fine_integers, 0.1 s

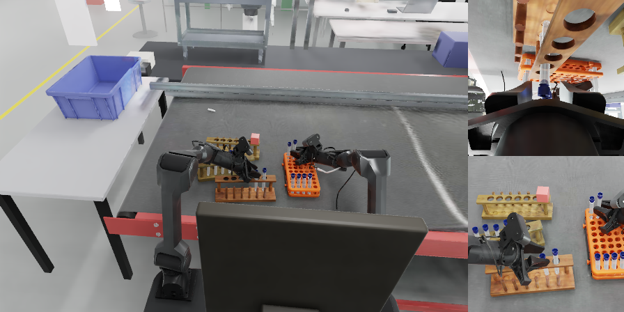R 552 -159 67, 70 64 -32, -68 73 -1, 11. L 365 32 118, 20 -79 -58, 97 25 0, 36. Camera -548 135 927, 78 -2 -63, -2 -100 0
55162,-15932,6692,-7064,17886,4990,1110,36472,3207,11810,14042,18040,-7263,3553

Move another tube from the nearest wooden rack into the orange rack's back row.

54728,-15681,6032,-7220,17865,5286,438,36461,3208,11816,14043,18039,-7265,3628
